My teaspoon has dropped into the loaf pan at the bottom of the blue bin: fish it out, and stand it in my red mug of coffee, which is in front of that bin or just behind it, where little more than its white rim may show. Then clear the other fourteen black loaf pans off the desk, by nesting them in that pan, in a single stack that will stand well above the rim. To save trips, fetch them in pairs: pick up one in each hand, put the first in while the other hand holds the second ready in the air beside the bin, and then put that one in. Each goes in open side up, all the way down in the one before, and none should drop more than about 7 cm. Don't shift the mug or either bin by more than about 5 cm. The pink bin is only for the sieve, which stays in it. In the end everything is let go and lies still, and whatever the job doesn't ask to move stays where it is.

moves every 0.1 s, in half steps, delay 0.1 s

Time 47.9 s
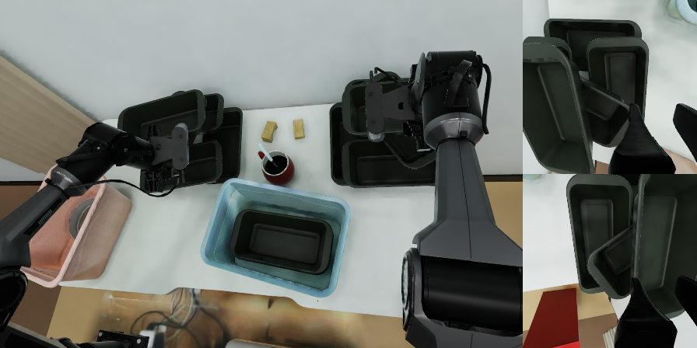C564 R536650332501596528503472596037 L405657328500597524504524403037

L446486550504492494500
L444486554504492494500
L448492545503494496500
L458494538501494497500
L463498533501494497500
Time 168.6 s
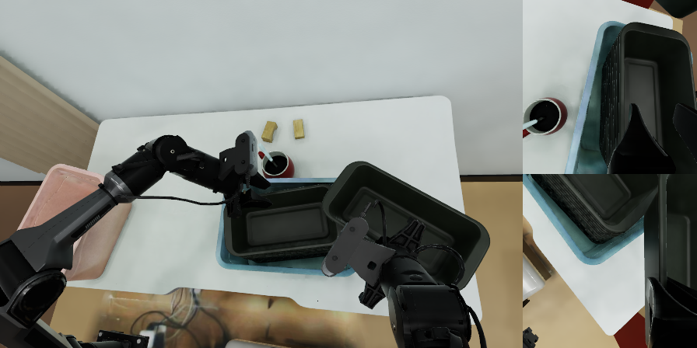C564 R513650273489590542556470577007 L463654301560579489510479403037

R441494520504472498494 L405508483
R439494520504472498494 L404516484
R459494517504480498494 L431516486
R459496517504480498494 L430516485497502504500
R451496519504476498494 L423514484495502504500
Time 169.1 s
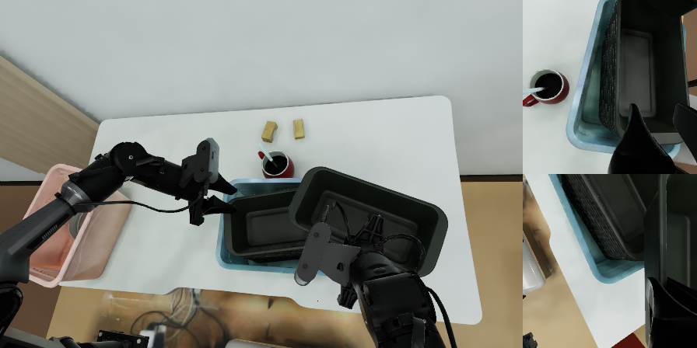C564 R501650273481590539540470587007 L446652298560580490511480403037

R441494520504472498494 L410514479495504504500
R456494519504480500494 L430514485497504504500
R453494518504478500494 L430514483
R442494519504474500494 L422514482495504503500
R435494518504472500494 L416514478495502503500
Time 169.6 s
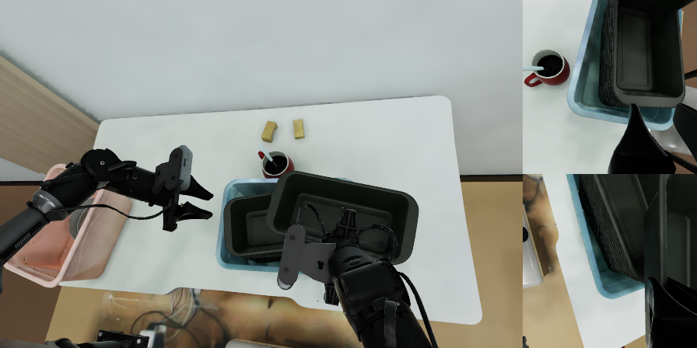C564 R491650275476590536523470592007 L432652296559580489510480403037

R425494518505468502494 L439514483495502503500
R416494518504464503494 L466514485495504503500
R433496517503472501494 L485514487495504503500
R433508517503472501494 L489516487495504503500
R434520516503472501494 L490516489495504503500
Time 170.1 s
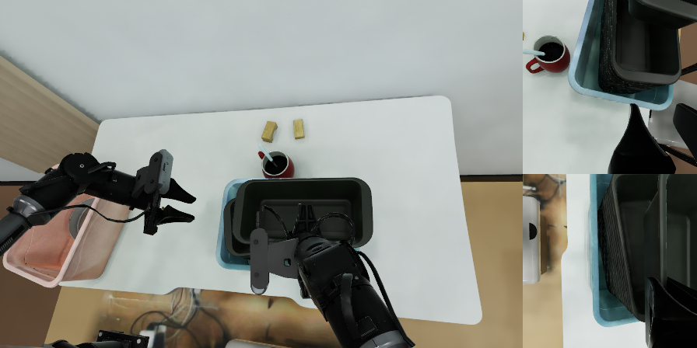C564 R478650276469590530504470595007 L425652295560580490511479403037

R439524516505474502494 L490514489495504503500
R460528515505484502494 L493512490
R478530515504494503494 L493512495
R490534511 L495510498
R495534507 L496508500
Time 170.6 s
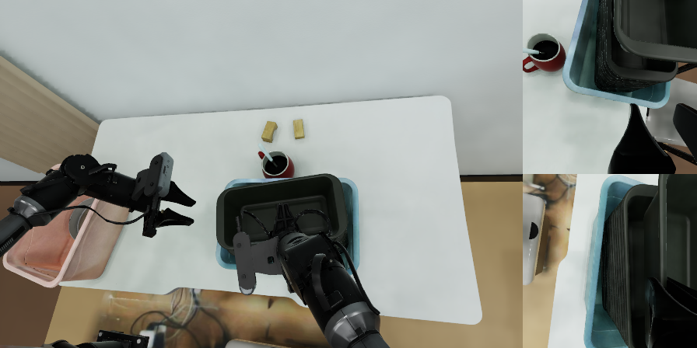C564 R470656277464589527492468595007 L425652294559580487509478403037

R496530506 L497506499
R496526506
R498524505
R498524505
R498524505
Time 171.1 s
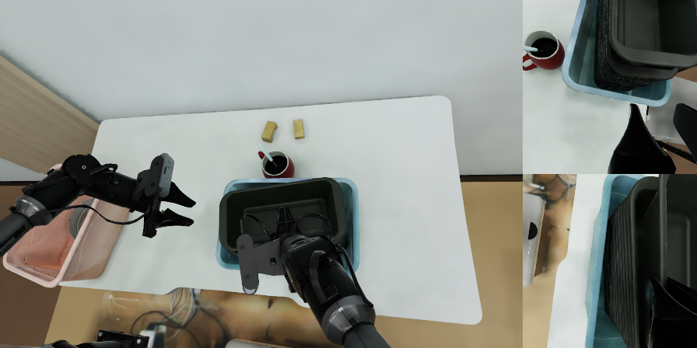C564 R469660277464589527492469595007 L424653293559580487509477403037

R498520505
R498514505
R500508504
R500506504
R500506504
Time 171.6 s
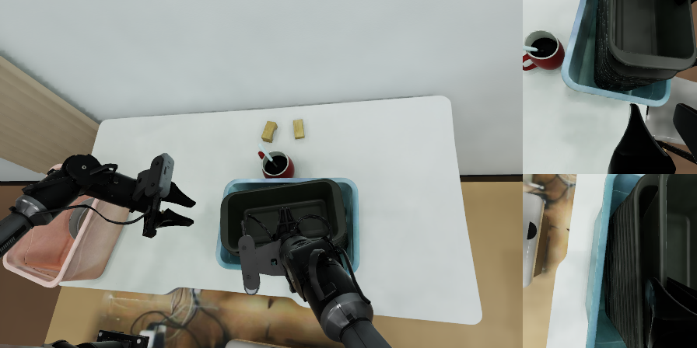C564 R469662277464589527492468595007 L424653293559580487509477403037

R500506504
R500506504
R501504502
hold
hold
hold
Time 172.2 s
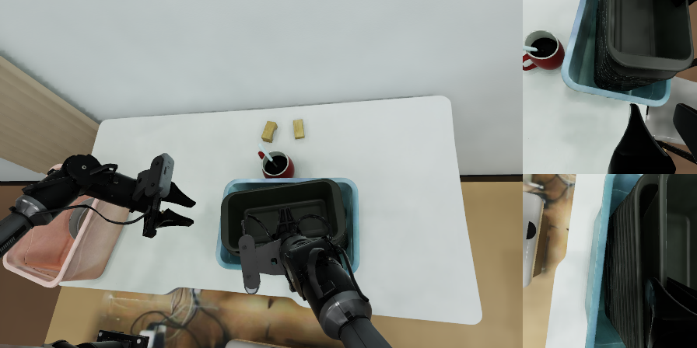C564 R469663278464589527492468595007 L424653293559580487509477403037

R500500500500498500532
R500500500500498500532
R500500500500498500522
R500500500500500500505
R502502499
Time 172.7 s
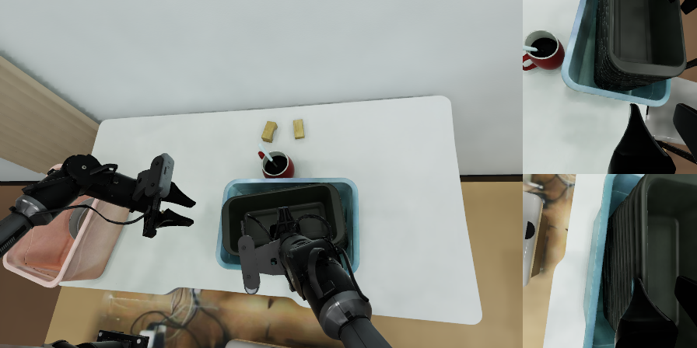C564 R469662278463589527491467594037 L424653293559580487509477403037

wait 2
R504478489
R506452480
R529446468497506499500
R553450463499510498500
R566460462499512498500
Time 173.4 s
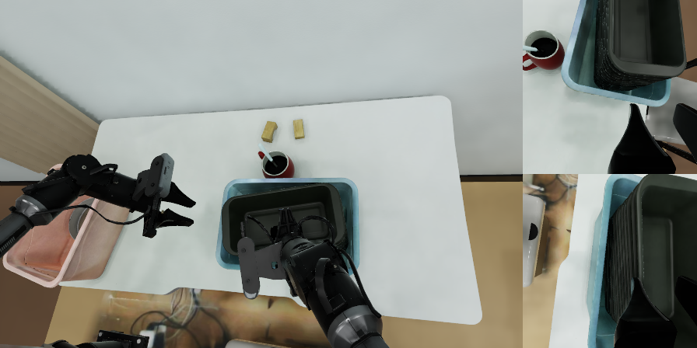C564 R471656275463589528494467594038 L424653293559580487509477403037

R578480458498514496500
R584494458496514497500
R587502459496514497500
R560504467498506496500
R555502467497506499500
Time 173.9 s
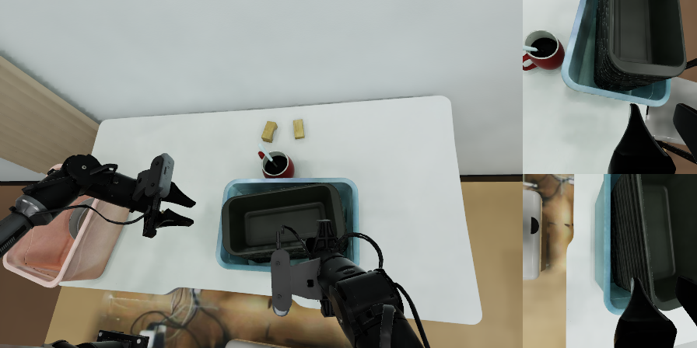C564 R488652268468589533504467594038 L424653293559580487509477403037

R563500465497510499500
R569500463497510499500
R553502468497506499500
R543502470497504499500
R536502474498504501500
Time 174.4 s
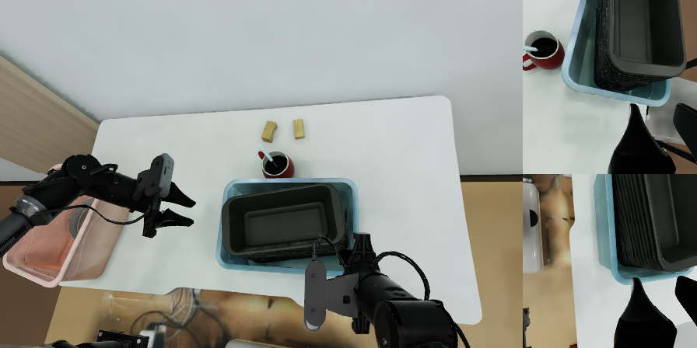C564 R500651264470589535511467594038 L424653293559580487509477403037

R532502474496504502500
R526502476
R521502479496502502500
R516504481
R511504481
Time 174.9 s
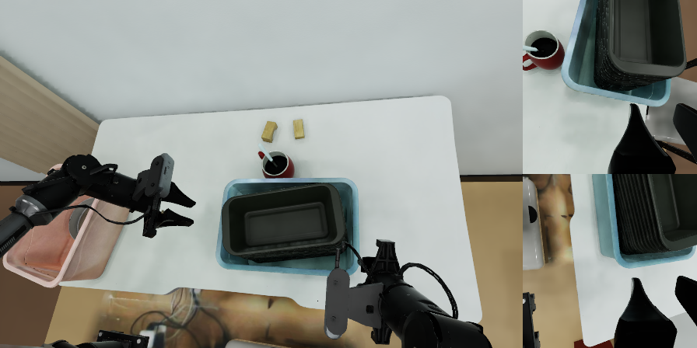C564 R507651261472589536515467593038 L424653293559580487509477403037

R509504482498500501500
R510502484498500501500
R509502482
R504502485
R497504488
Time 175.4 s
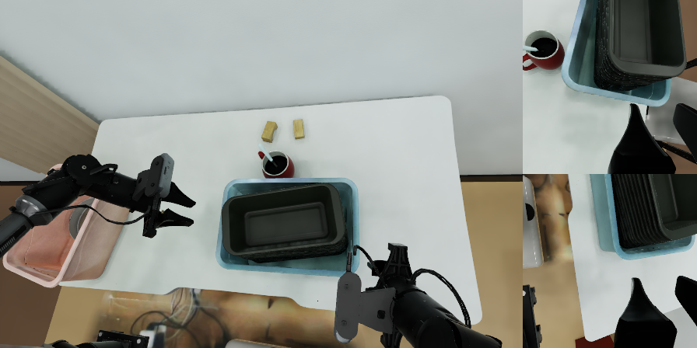C564 R510651260473589538516466593038 L424653293559580487509477403037

R493504490
R494504492
R494502492
R496502491
R496502491
R497502493
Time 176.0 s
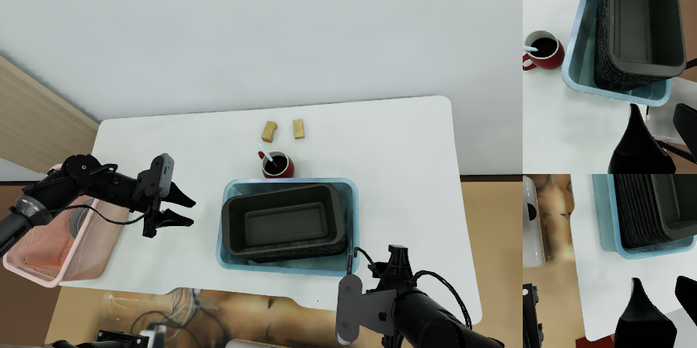C564 R510651260472589537516467593038 L424653293559580487509477403037

hold
hold
hold
hold
hold
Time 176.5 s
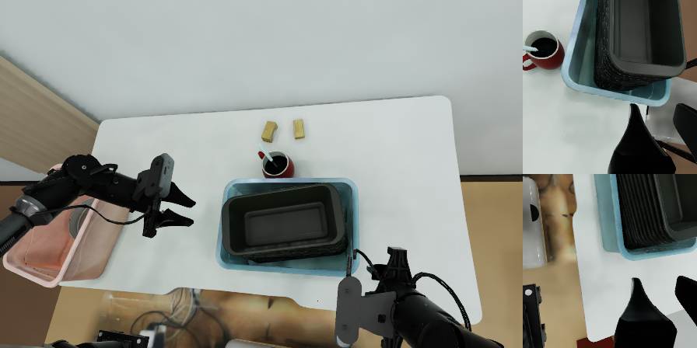C564 R510651259471589536516467593038 L424653293559580487509477403037

hold
hold
hold
hold
hold
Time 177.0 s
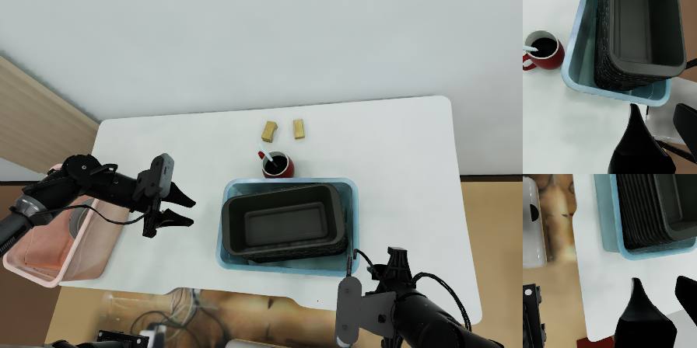C564 R510651259472589536516467593038 L424653293559580487509477403037

hold
hold
hold
hold
hold
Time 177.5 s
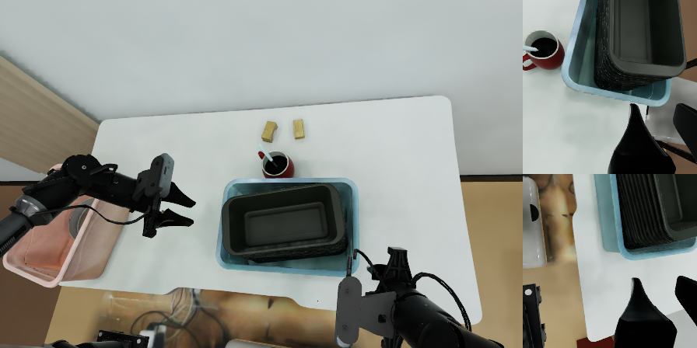C564 R510651259472589536516467593038 L424653293559580487509477403037

done
